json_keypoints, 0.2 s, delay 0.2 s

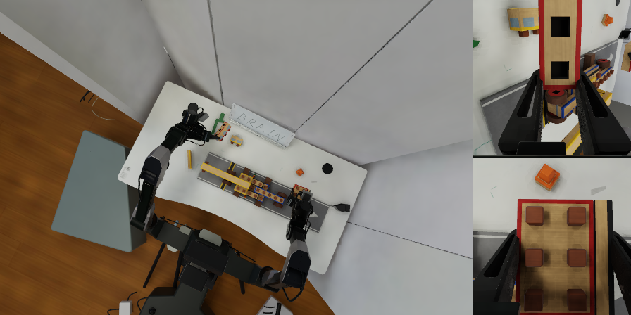R 422 -305 120, 70 2 -71, 3 -100 0, 79. L 503 182 146, 28 -74 -61, -3 -64 76, 31. Camera 330 -4 1430, 10 4 -99, 41 -91 0
{"right": {"points": [338.6, -306.8, 205.9, 421.0, -255.0, 120.0, 423.9, -354.2, 120.3]}, "left": {"points": [469.7, 271.3, 219.6, 502.6, 166.0, 165.8, 504.4, 199.0, 126.6]}}

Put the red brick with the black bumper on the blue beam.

{"right": {"points": [299.2, -255.1, 221.8, 384.4, -224.4, 137.9, 385.4, -282.7, 137.8]}, "left": {"points": [463.3, 252.2, 217.1, 489.4, 144.2, 170.7, 489.7, 153.9, 152.9]}}
